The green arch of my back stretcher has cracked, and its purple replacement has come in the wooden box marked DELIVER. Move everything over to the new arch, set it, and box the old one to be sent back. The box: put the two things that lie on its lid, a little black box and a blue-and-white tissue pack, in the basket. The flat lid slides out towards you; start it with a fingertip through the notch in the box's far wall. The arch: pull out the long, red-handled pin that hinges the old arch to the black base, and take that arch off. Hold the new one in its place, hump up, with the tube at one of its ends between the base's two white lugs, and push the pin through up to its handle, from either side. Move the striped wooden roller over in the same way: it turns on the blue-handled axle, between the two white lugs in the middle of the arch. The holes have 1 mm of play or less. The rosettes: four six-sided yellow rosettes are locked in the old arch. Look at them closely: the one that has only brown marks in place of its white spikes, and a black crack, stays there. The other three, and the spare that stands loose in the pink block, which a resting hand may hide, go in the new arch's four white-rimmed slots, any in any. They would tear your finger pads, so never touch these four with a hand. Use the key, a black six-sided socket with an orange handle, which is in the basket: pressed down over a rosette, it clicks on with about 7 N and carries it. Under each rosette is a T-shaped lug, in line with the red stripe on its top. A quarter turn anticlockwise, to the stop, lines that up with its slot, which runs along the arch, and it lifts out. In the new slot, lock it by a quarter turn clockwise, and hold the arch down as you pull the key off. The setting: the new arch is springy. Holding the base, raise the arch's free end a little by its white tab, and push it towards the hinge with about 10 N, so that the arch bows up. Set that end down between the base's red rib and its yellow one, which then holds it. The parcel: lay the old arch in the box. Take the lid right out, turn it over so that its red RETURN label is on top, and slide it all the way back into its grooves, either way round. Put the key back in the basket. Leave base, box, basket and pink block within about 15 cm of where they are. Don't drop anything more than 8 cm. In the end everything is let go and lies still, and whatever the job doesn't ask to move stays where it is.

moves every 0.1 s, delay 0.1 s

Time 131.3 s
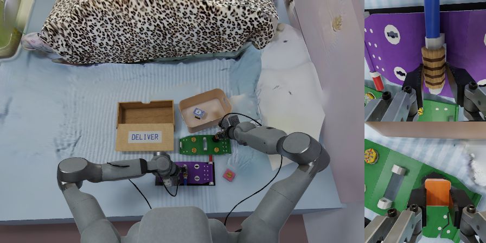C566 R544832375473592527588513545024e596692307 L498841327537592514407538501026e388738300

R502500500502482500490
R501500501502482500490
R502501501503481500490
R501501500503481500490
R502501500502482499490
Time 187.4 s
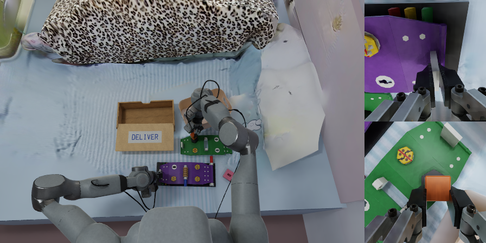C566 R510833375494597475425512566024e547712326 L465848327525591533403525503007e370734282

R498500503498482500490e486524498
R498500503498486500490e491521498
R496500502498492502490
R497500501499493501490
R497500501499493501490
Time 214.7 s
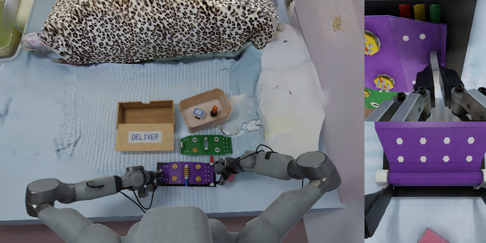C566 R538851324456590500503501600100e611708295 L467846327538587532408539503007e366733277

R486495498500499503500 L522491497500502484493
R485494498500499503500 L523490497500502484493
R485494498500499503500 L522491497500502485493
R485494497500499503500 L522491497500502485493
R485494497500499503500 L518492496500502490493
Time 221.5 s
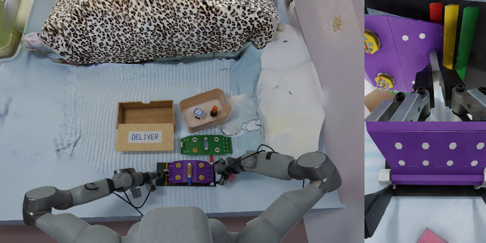C566 R538850324454589500501500600100e612707294 L474848328566568532428569502012e364735270

L500499499
R510483499 L488489494
R519465499 L477478488
R513474502 L483483492
R502491501e507498490 L497493497
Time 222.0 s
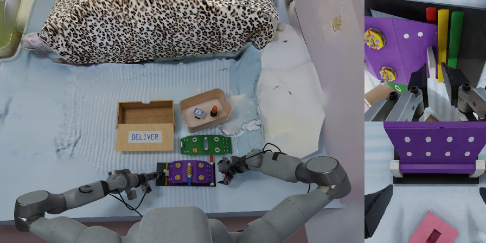C566 R543841325454589500502500600100e616703288 L468843325566568532428569502017e361731266

R500500497e503503497 L502498498
hold
hold
hold
hold
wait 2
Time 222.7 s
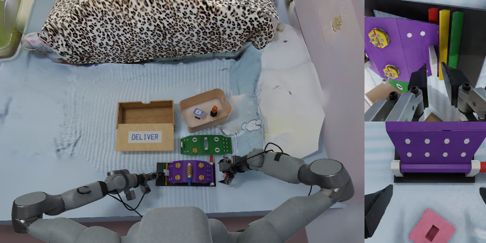C566 R543841324454589500501501600100e618702285 L468842325566568532428569502017e360730265

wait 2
R511485501 L499487502500500502500
R522471501 L498473503500499503500
R525470505 L511469513502499503520
R522476504 L522475519502500504520
R522479503 L529478522502500504514
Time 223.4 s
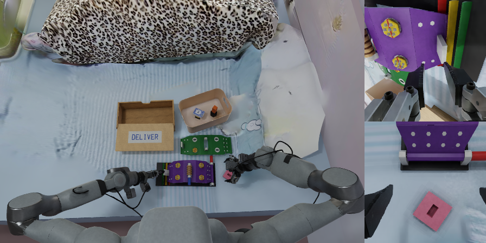C566 R552831324454589499501501600100e623699275 L471833328561572532424564501033e360727265

R514487503 L519485515
R513487503e509503480 L519485514501500503500
R519483502e511505473 L520485518500499505500
R522479506 L530476524502500504500
R514486507 L519485516502500503500
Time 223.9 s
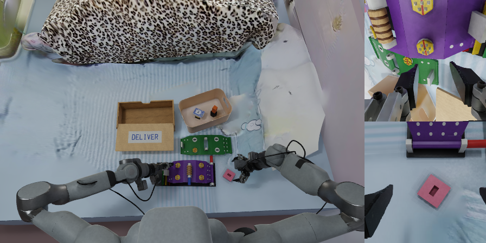C566 R560824323454589499501502600100e627699265 L480827335556576533419559501037e364729275

R506494505 L520489516502500503500
R502499501 L523493519500499505500e520511526
L529488524501500505500e525511531
L528496524502499506500
L528503525502499507500
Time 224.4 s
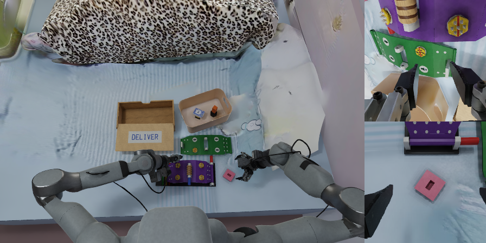C566 R562822324454589500501501600100e628700261 L493822345548580536414550502037e376733290

L529506524501499507500
L527507526501498507500
L527509525501498507500
L528510525501499507500
L517506518501499504500
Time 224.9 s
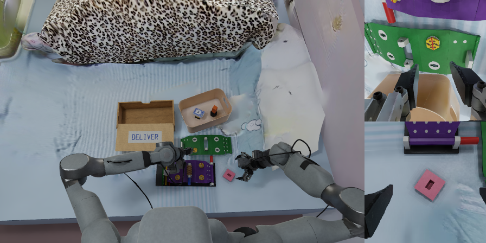C566 R562822324454589500501501600100e628700261 L507827355537585537408539502037e395737305

L516506518501498505500
L520509521501498507500
L529508521501499506500
L516507516501499505500
L511507513500499504500
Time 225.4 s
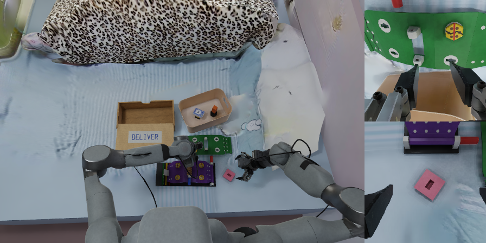C566 R562822324454589500501501600100e628700261 L518830364528587539405531501037e412739313

L511507513500499504500
L513506512501499504500
L509505510500499503500e519508502
L507504508500499503500e515508500
L506503507
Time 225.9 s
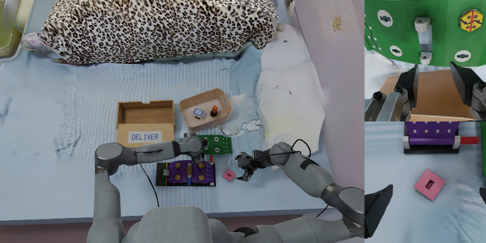C566 R562822324454589500501501600100e628700261 L522832369522589540403524500037e422740315

L508502504500499501500
L505502505
L506502505500499502500
L505503505
L504502503
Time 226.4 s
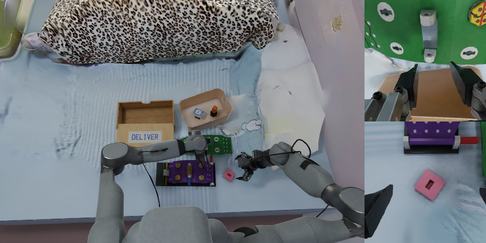C566 R562822324454589500501501600100e628700261 L526833371520589541403522500037e427741316

L500501502
L500501500e501505498
Le501506498
hold
hold
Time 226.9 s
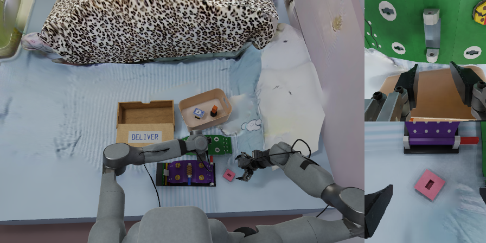C566 R562822324454589500501501600100e628700261 L526834371520589540402522500037e429743315

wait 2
L501508504
L503515507
L503512504
L502511503
L503511505
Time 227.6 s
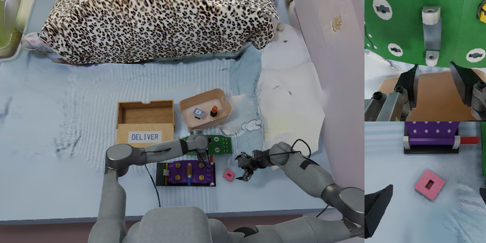C566 R562822324454589500501501600100e628700261 L527838374520589541402522499037e431744315

L503513504
L502508502
L502506501e504509496
L502506502e504510496
L503508501
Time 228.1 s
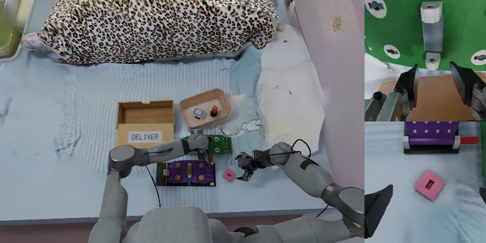C566 R562822324454589500501501600100e628700261 L527842375519589541402522499037e433747314

L503507503
L503506503
L502506502
L502504500500500500463
L502502499500501500463
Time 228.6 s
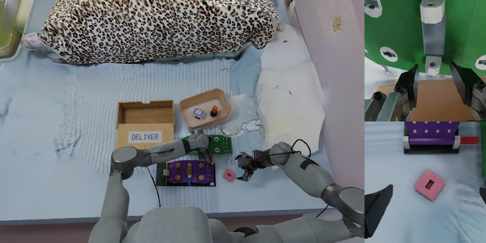C566 R562822324454589500501501600100e628700261 L528845377520589541402522499026e435748313

L502500499500501500474
L501500499500500500481
L501500500500500500481
L501500500500500500481
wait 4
L500490500
L499481501
L501470498
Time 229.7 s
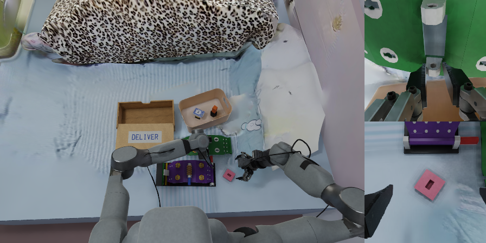C566 R562822324454589500501501600100e628700261 L528842376519590540402521499019e434747313

L503466493
L505477494
L505490498
L500498500
L500498501
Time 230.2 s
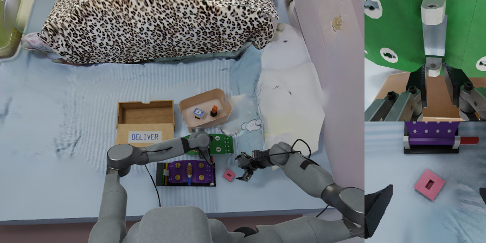C566 R562822324454589500501501600100e628700261 L529834374520589540402522499019e431743315

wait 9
L500478500
L500456500
L501444504
L500447504
L486466509
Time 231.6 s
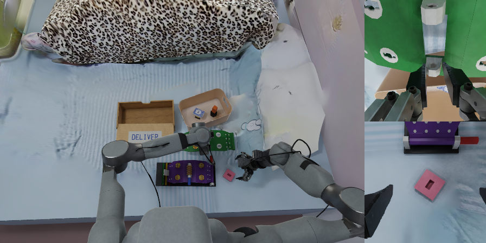C566 R562822324454589500501501600100e628700261 L528818374519590540402521499019e428738317

L475482515
L474495514
L476497513
L475499514
L467500518
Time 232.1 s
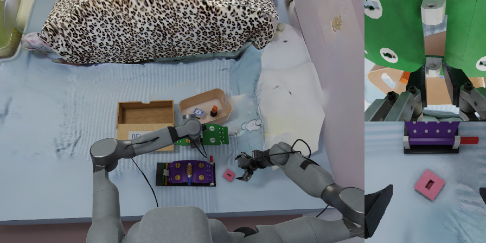C566 R562822324454589500501501600100e628700261 L515811381520589540402522500019e418733316

L467500518
L468500518
L468500518
L467500518500498500490
L467500519
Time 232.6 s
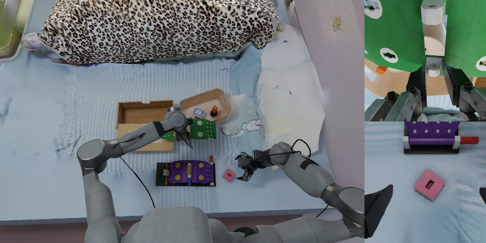C566 R562822324454589500501501600100e628700261 L501811389520589540402522499019e409731314

L468500519
L467500519
L466500519
L466500518
L466500518
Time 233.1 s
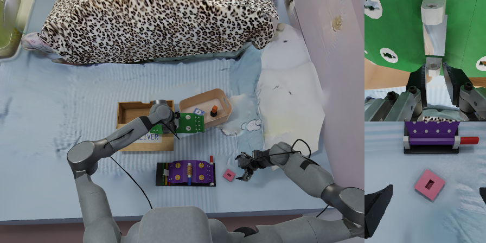C566 R562822324454589500501501600100e628700261 L485811398520589540402522499019e402729311

L467500519
L466500519
L466500518e491487498
L465501518e492485499
L464501518
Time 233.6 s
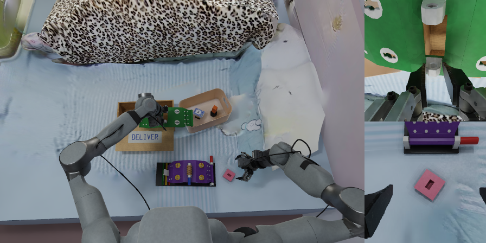C566 R562822324454589500501501600100e628700261 L470811406520589540403523499019e397726310

L463502518501498501490
L464502518
L465502517e499488501
L465501518e501485503
L463500518
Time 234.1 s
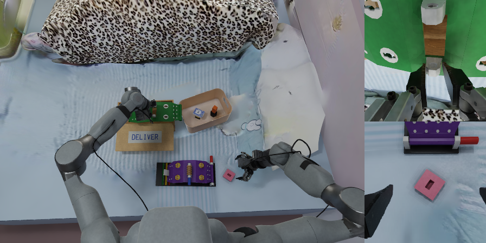C566 R562822324454589500501501600100e628700261 L452811416520589541403523498019e395721309

L467501516
L478502511
L487508507e506492505
L492513505e508492506
L490514503
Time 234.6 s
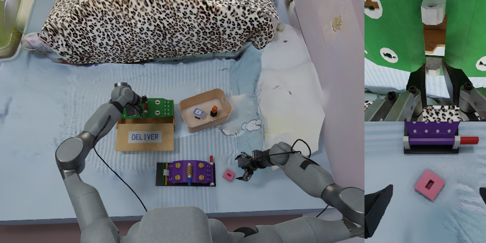C566 R562822324454589500501501600100e628700261 L443813421520589541403523498019e396718310

L490511503
L493510502
L496509502e507495504
L496509502e508493505
L494505502
